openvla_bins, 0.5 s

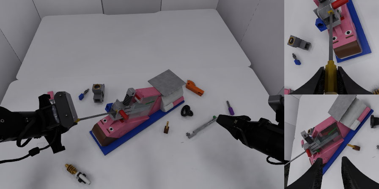R 208 68 491, -52 -25 82, 70 43 57, 24. L -197 75 546, 30 8 95, 34 92 -18, 14. Camera 688, 0 -64 -77

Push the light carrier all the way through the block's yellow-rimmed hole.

128 128 128 128 128 128 62 135 126 135 128 128 128 0
